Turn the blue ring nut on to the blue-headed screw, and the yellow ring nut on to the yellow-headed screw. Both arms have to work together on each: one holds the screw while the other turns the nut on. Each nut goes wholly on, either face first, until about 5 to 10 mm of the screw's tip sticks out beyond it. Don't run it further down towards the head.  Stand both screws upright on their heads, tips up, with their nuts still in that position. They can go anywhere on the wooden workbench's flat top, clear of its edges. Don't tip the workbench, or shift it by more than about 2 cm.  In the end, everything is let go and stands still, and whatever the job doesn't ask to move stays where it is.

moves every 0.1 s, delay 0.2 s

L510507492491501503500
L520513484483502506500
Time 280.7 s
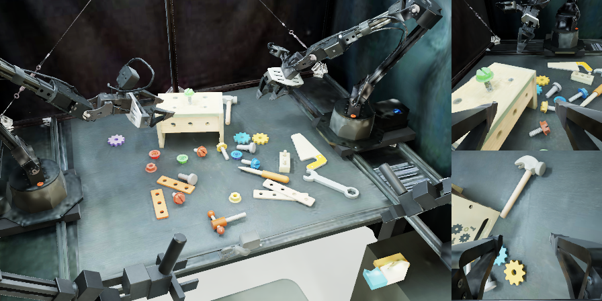C537 R529681562441577524425459447060 L459657510584523549452492587059

L537517470471502512500
L546520461463500517500
L550521455461496521495
L551519453462493523495
L549519457470489527494
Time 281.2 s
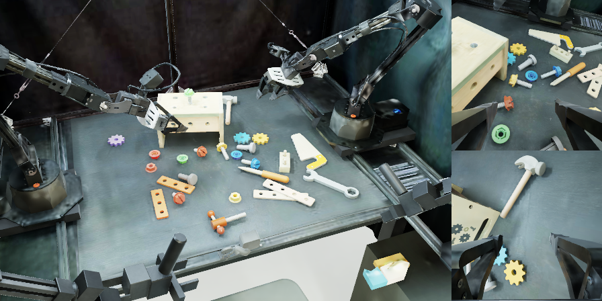C537 R529681562441577524425459447060 L470667498577555533450520584058

L550518457472487528500
L547518458477484529500
L545516460481483528500
L541515465486482526500
L537514469489482525500
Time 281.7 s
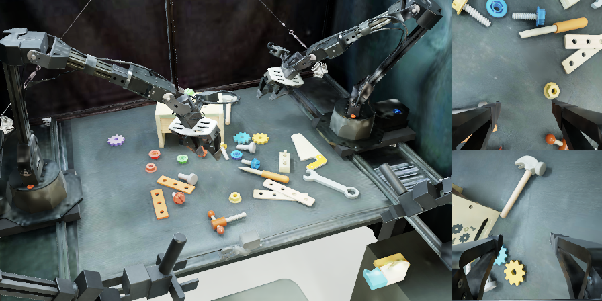C537 R529681562441577524425459447060 L490680478540591509422528556052

L529513477493484521500
L523511483496487517500
L516502491498492509500
L511494496500496503500
L508488500
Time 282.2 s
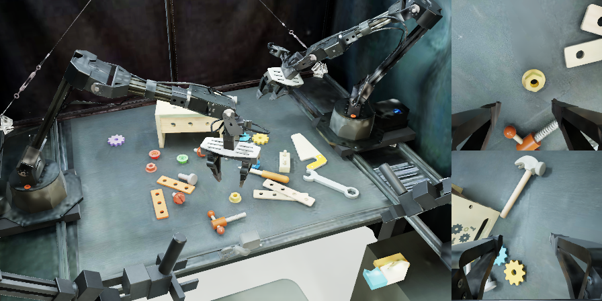C537 R529681562441577524425459447060 L502692466502600500405502532052

L506487501
L505487503501500497500
L505487504501500497500
L505487504501500497500
L505487504501500497500
L505487504501500497500
L505487504501500497500
L505487504501500497500
L505487504501500497500
L505487504501500497500
L505487504501500497500
L505487504501500497500
L505488503501500497500
L505488503
L505488503
L505488503
L504488503
L504489502
L502491502
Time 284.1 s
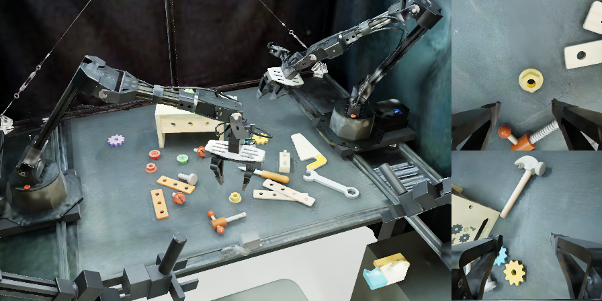C537 R529681562441577524425459447060 L503693465499600500404500529052

L502493502
L502493502
L501494502
L501495502
L502495502
L501495502
L502495502
L501495501
L502495502
L501495502
L501495501
L501495501
L502495502
L501495502
L503504502
L505512502500500500500
L503522501
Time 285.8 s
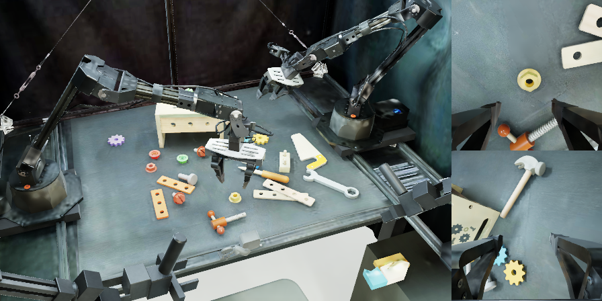C537 R529681562441577524425459447060 L504691466501600500404501530052

L500532501500499502500
L498530501
L495528501500499503500
L495519501
L494514500
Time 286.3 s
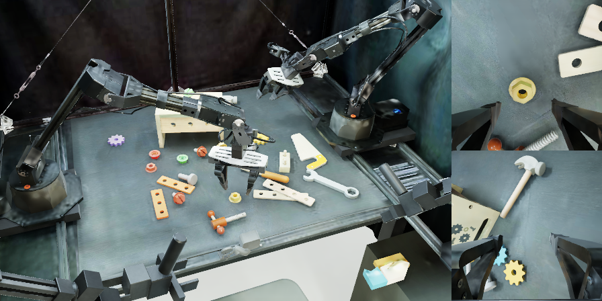C537 R529681562441577524425459447060 L506698466502600500404502529052

L494511500
L495510500
L494509500
L494509500
L495508500
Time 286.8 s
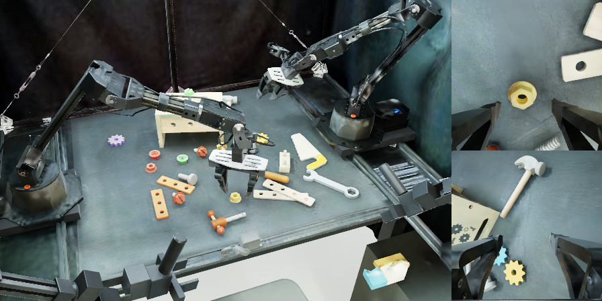C537 R529681562441577524425459447060 L506701466502600500404501529052

L495508500
L495508500
L494508500
L495508500
L495508500
L495508500
L495508500
L495508500
L495508500
L495508500
L496506500
L495506500
L496505501
L496505501
L497505501
L497505500
L496505501
L496505501
L496505501
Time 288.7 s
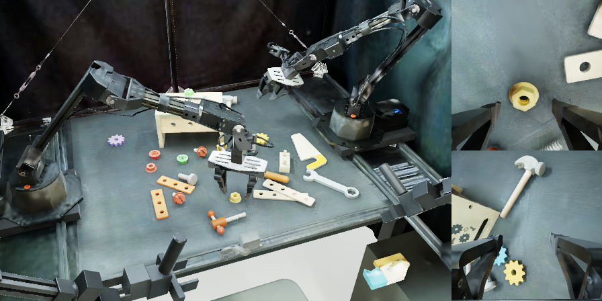C537 R529681562441577524425459447060 L505702466500600500404500529052

L497504500
L496505501
L497504499
L497503500
L497503501
L498503501
L498503500
L498503500
L498504501
L498503500
L498503501
L498503500
L498503501
L498503500
L498502501
L498503500
L498503500
L498503500
L498503500500500501495
L498503499500500501495
L499502500500500500490
L499502500500500500490
L499503500500500500490
L499505500500500501490
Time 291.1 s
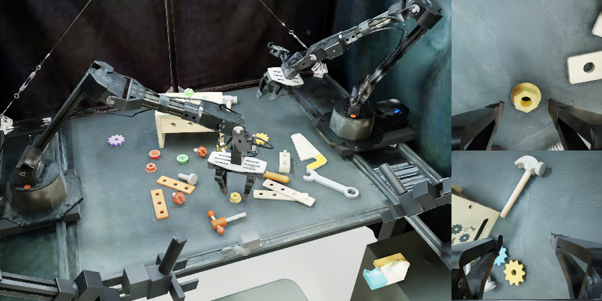C537 R529681562441577524425459447060 L505703466500600500404500529042

L500506500500500501492
L499508500
L500505500
L500505500
L500505500500500500495
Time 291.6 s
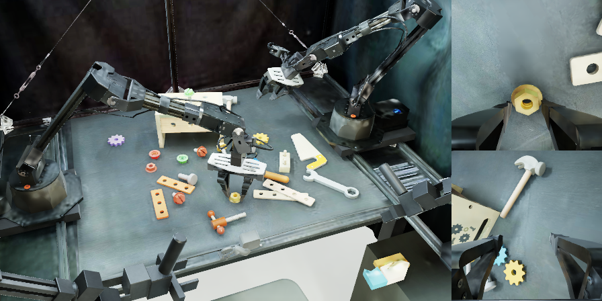C537 R529681562441577524425459447060 L505704466500600500404500529029

L500505500500500500495
L499505500500500500490
L498505500500500501490
L499505500500500500490
L499505500500500500490
L499505500500500501495
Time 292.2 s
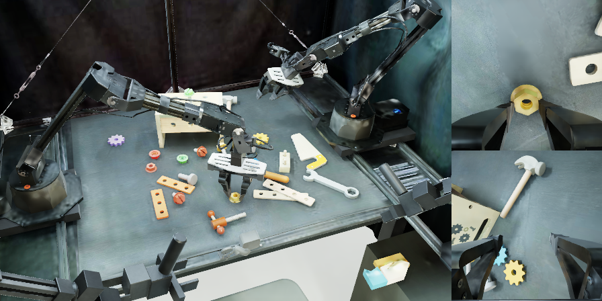C537 R529681562441577524425459447060 L505704466500600500404500529024

L499505500500500501495
L498506500500500501495
L499505500500500501505
R501493493505490496500 L502497500500500499500
R501487485510480492500 L504489500
R500478472517464487500 L504478501500499498500
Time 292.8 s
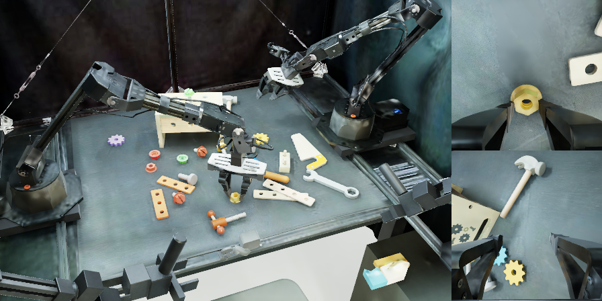C537 R529681561442578523426461446060 L505704466500600500404500529024

R499473462522452483500 L503468501
R495476458523445482495 L495451503500491498500
R490481457523444482495 L487437504500483498500
R482486457522444484490 L476429507500474498500
R477490457521443484490 L467430508500469499500
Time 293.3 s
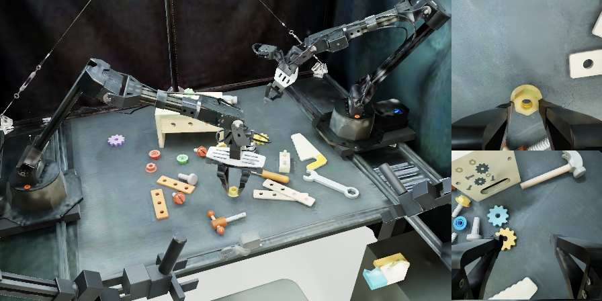C537 R530674548451586513470497405057 L503695466499600500403499522024

R471496458521442485490 L461433508500466499500
R467500460520443486490 L458435507500465500500
R463508461519443487490 L457436506500465500500
R461513463519443486490 L457437507500465500500
R460520467518443485490 L463444506500470499500
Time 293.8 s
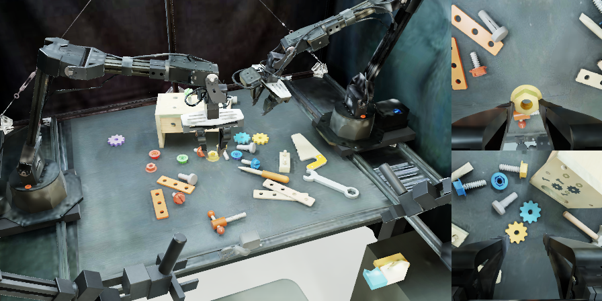C537 R520675531468595506559525423040 L489667469499600500404499472024

R459524470517443484491 L468450505500474499500
R461527475515447485495 L480469503500484500500
R464528478513450485500 L489484502500493500500
R472522483509461489500 L496494501
R479515487506472492500 L498496501
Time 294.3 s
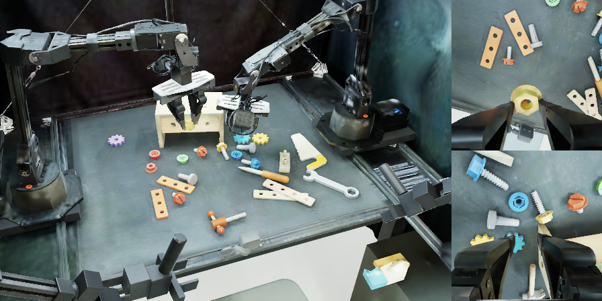C537 R504687519486598512599513506027 L476647471500600500422500437024

R487505492503485496500 L499498500
R493497495501493499500 L499499499
R495493496
R496493497499499501500 L498499499
R498493497 L498499499
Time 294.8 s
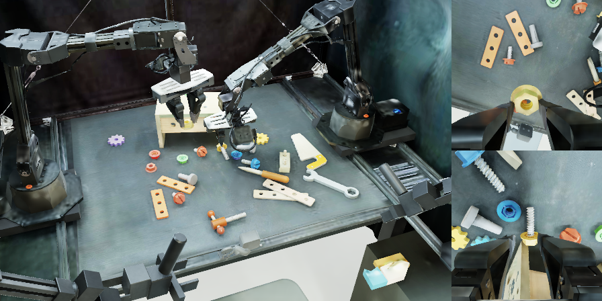C537 R498694516493598516593500537027 L476647471500600500423500436024

R498493498 L498499499
R498493497
R498493497
R498493497
R498493497
R498493497
R498493497
R498493498
R498493498
R498493498
R498494498
R497494498
R498496499
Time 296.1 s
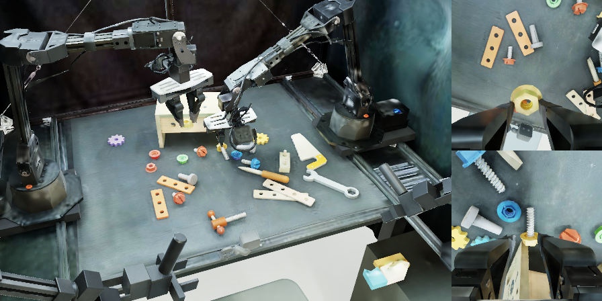C537 R498694516494598516593500537027 L475646471500600500423501436024

R499497499
R499497499
R499496499
R499496499
R499497499
R499497499
R499497499
R499497499
R499497499
R499497499
R497504497
R495511494500499501500
R496520497501499500500
R499528500501499498500
R501525503
R502521504
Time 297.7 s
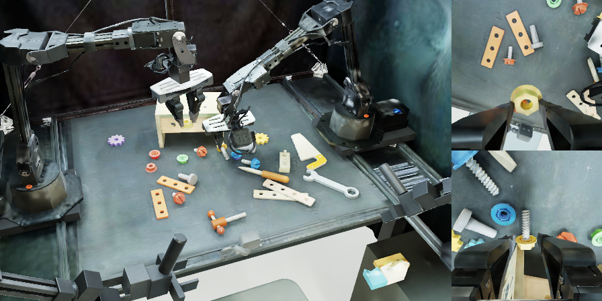C537 R497697515492598516592501538027 L475646471500600500423500436024

R503514504501501499495
R504511505501502498495
R505508504501502498490
R505507504500502498490
R504505503500501499490
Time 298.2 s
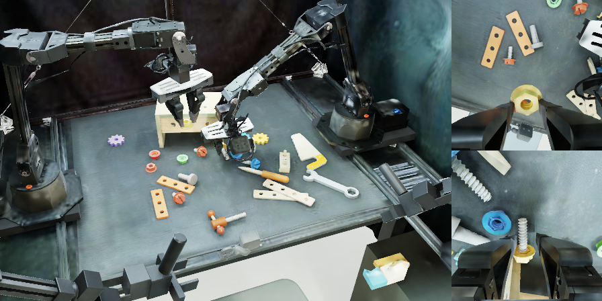C537 R496702515492598516592501539021 L475646471500600500423500436024

R504505504500501499492
R505505504501501498494
R505506504501501498495
R502501500500501499495
R499497496500501501495
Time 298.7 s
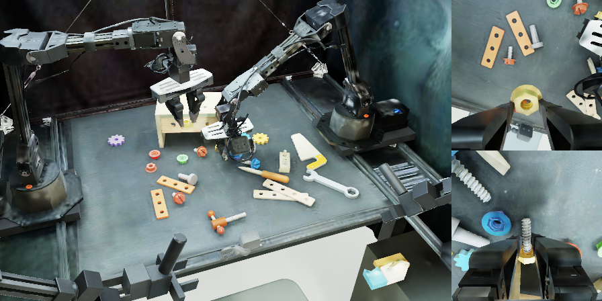C537 R496702515492598516592501539010 L475646471500600500423500436024

R499496490500500500505
R497495484
R496498478
R495501475
R497505479
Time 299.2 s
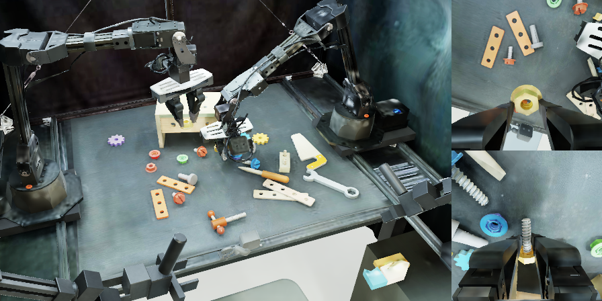C537 R495701512492598515592501538010 L475646471500600500423500436024

R498507483
R499508490
R499507494
R500505497
R500503498
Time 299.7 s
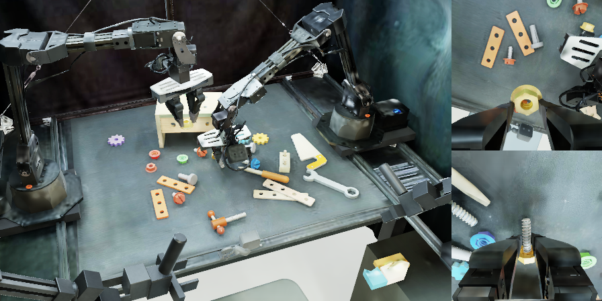C537 R494702504492598515592501539010 L475646471500600500423500436024

R501503500500501499538
R502503502500501499538
R502503502501501499526
R502503502501501499507
R501503501
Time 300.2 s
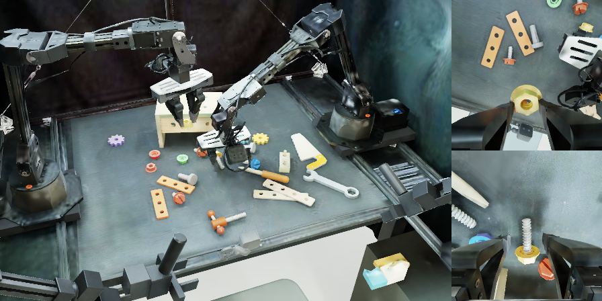C537 R494702504492599515592501539043 L475646471500600500423500436024

R501503501
R501503500
R500502501
R501503501
R501502501
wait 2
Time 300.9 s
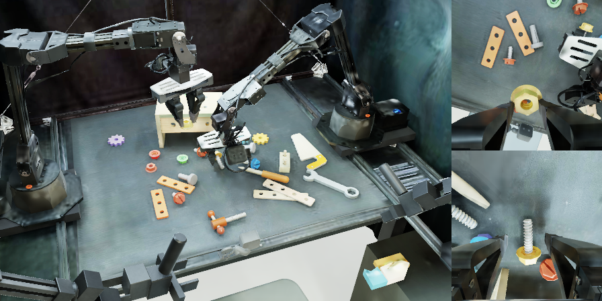C537 R494703504493598516593500538046 L475646471500600500423500436024

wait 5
R498496504499501500500
R497493508498503501500
R493492514498504501500
R491491519497505501500
R491494518497504500500
R492499516497504500500
R495499510498502500500
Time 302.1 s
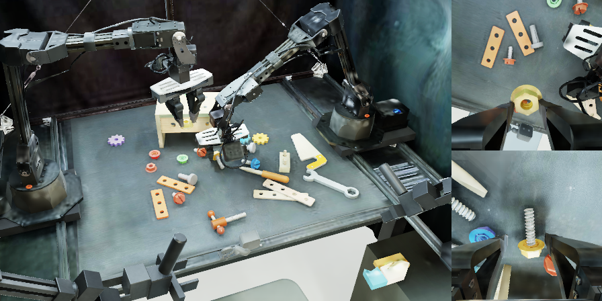C537 R493703509495599515594500533046 L475646471500600500423500436024

R496499505
R497499502
R497499501
R497499501
R497499501
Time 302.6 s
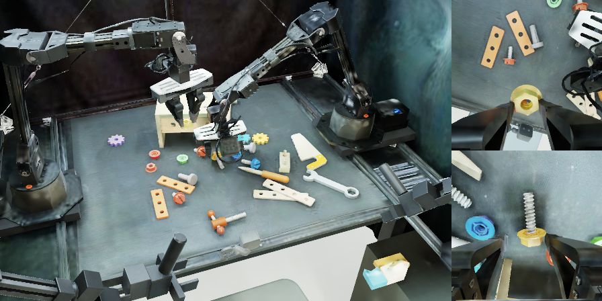C537 R492703512496599513595500531046 L475646471500600500423500436024

R498499501
R498499501
R498499501
R498499501
R498499501
hold
hold
R498499500
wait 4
R499500500 L500498501
R498500500 L501495502
R498499499500500500495 L500497501
R499500498500500500495 L500499501
R500500500500500500490
R500500500500500500490
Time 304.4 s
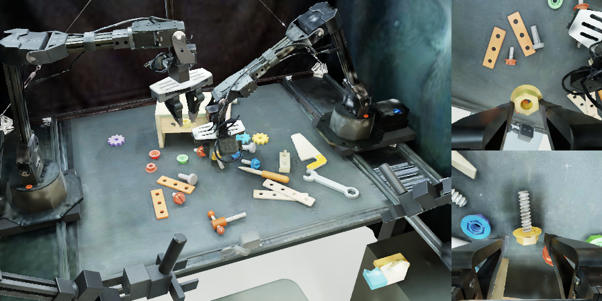C537 R490703512495599513595501531044 L475646471500600500423500436024

R500499500500500500490
R500499499500500500490 L501501500
R500500499500500500490
R500500500500500500490
R500497499500500500490
